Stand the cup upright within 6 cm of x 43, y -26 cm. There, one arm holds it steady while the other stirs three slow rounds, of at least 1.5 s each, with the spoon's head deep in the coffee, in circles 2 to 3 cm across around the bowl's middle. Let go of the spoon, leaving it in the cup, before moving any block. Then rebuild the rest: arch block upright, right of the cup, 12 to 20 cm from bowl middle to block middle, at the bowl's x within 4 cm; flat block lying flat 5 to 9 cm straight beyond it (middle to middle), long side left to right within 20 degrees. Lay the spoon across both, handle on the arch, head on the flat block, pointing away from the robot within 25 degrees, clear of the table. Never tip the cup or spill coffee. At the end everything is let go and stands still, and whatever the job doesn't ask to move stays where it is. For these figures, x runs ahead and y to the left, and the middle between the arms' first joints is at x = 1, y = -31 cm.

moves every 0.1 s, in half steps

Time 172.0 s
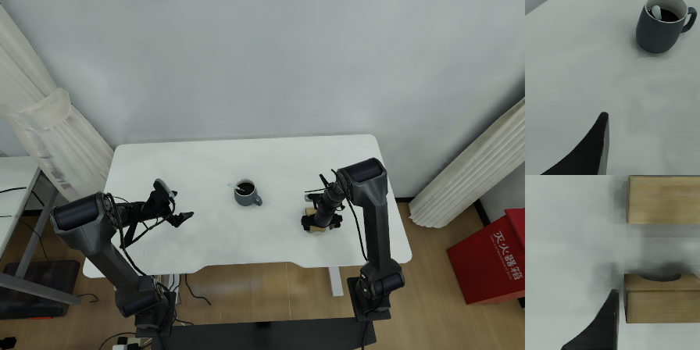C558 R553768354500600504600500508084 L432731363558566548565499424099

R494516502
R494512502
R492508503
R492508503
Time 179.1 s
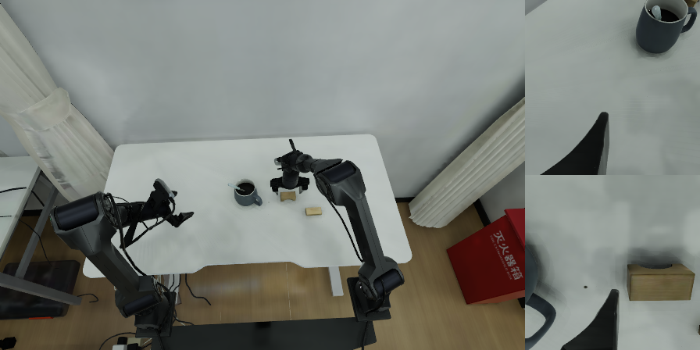C558 R526758387500600505600499505084 L432731363558566548565499424099

R571482455
R559494470503498498500
R563498477506498498500
R567496474509496499500
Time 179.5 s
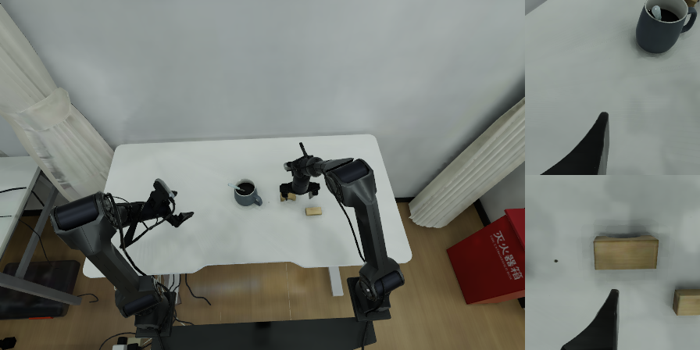C558 R535756381501600506600499505084 L432731363558566548565499424099

R565496476509496499500
R561496476507496500500
R554496480507498500500
R548496482507498500500
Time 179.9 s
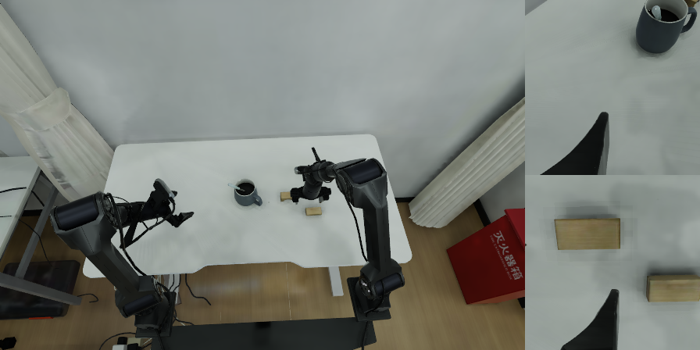C558 R544755376500600509600499505084 L432731363558566548565499424099

R543498485507498500500
R535498488504498500500
R528498492
R523498492504498500500
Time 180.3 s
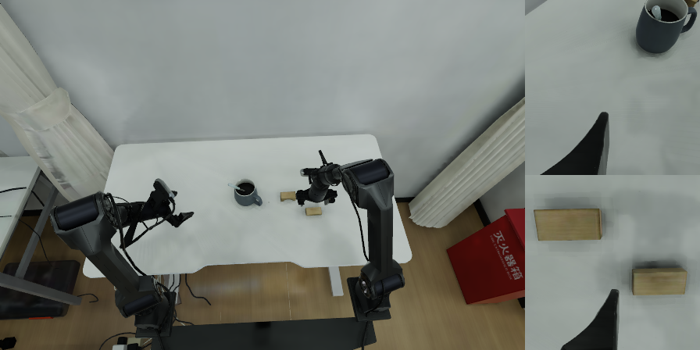C558 R548755374500599511600500504084 L432731363558566548565499424099

R523498492
R524498490
R524498490
R522500491
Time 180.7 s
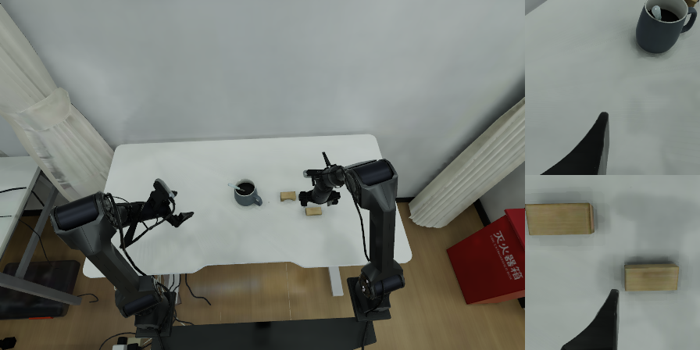C558 R551755373499599513600500504084 L432731363558566548565499424099

R517500494
R514500496
R511500498
R509500499
R509500499
R511500498
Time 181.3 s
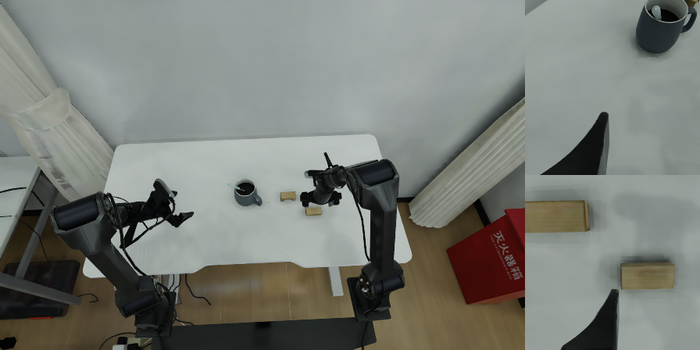C558 R552755372500599513600500505084 L432731363558566548565499424099

R508500497
R504500500
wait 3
R496508500
R493518500
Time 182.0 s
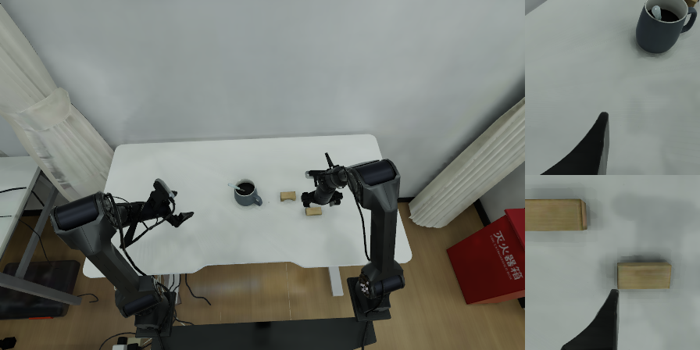C558 R552755373500599514600500506084 L432731363558566548565499424099

R488538500
R485554498
R486552497
R487544501
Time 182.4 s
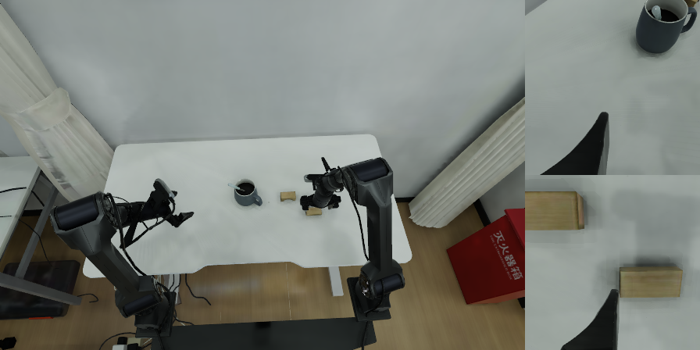C558 R552761372500599513600499506084 L432731363558566548565499424099

R489538505
R489534505503500501500
R489530502
R489526502
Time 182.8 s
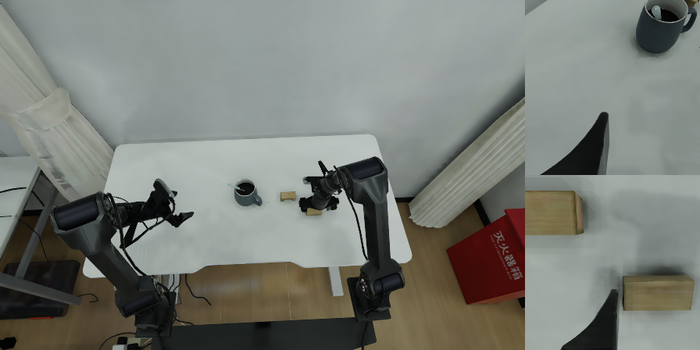C558 R551766373500599515600499506084 L432731363558566548565499424099

R492522498
R492522498
R493524500
R493524500
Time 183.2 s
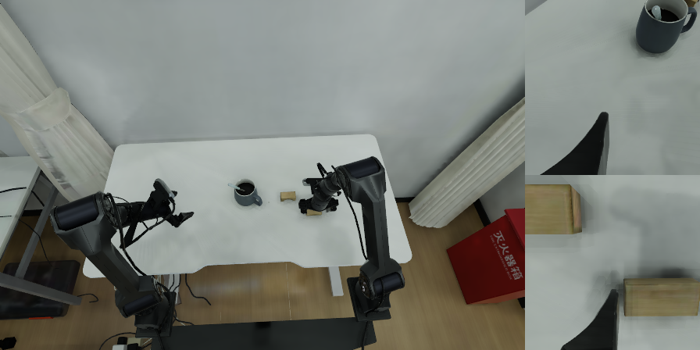C558 R552768372500599515600499506084 L432731363558566548565499424099

R493518500
R493512500
R491508501
R493508500
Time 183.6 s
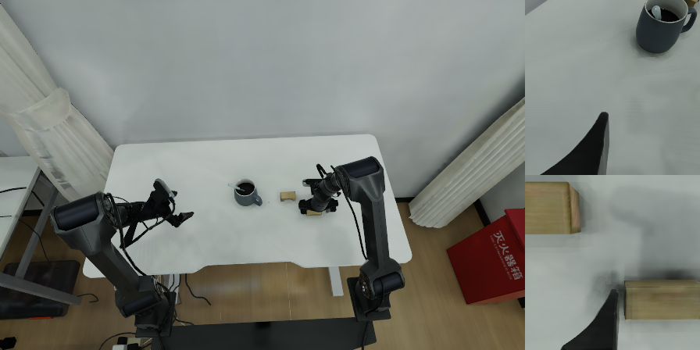C558 R551769372500599515600499506084 L432731363558566548565499424099

R493508500
R493508500
R493508500
R496504500
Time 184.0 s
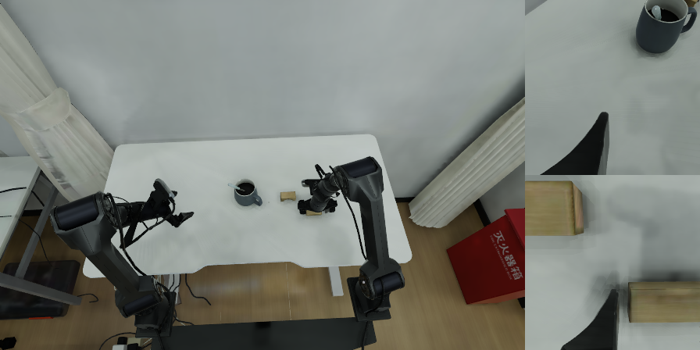C558 R551770372500599514600499506084 L432731363558566548565499424099

hold
hold
hold
hold
R502500499498500501465
